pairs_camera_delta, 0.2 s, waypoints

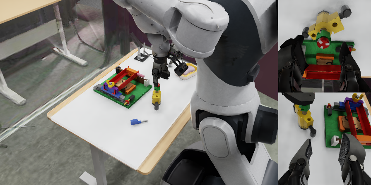R 139 -167 1321, -65 70 -29, -76 -58 31, 46. L 95 -55 1221, 3 77 64, -54 55 -64, 54. Camera 883, 0 -77 -64

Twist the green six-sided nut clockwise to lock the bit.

R: position x=-12 y=+4 z=-3 rotation rx=-3.8 ry=+8.9 rz=-1.3 grip=-1 | L: position x=+0 y=+0 z=+1 rotation rx=-0.1 ry=-0.3 rz=-0.4 grip=+1
